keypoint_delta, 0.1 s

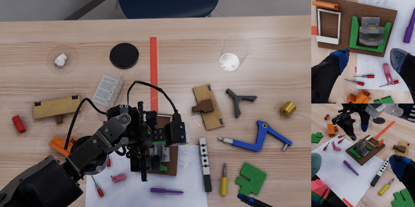R 118 611 2, -62 26 74, 77 0 64, 94. L -6 720 149, 24 97 1, 7 0 -100, 56. Camera 814, 0 94 33, 100 0 0

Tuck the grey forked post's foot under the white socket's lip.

L503500498502500495503500504
